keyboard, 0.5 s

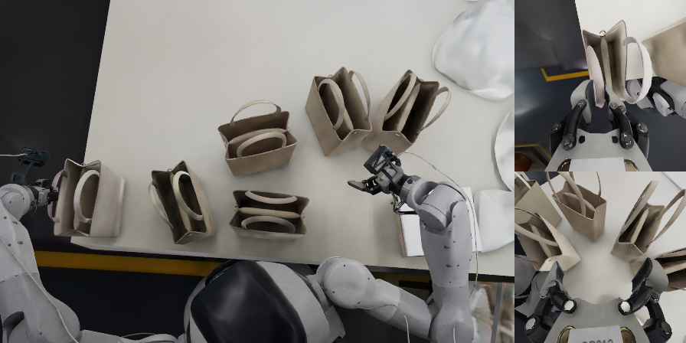R 288 1144 280, -61 56 55, 68 1 74, 126. L -567 1157 211, 5 94 32, 98 0 -18, 15. Camera 1510, 0 97 22, 100 0 0

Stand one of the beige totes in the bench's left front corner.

L> d2 w8 e2 x15
